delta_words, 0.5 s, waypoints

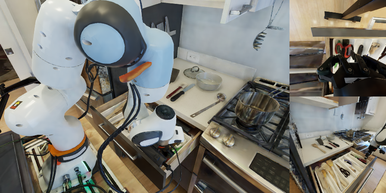R 56 715 487, -2 98 19, -71 -15 69, 39. Camera 652, -2 60 80, 100 3 0

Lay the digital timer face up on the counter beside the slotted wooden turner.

R right 9 up 6 away 8 tipaway 1 ccw 1 tipright 2 open 1
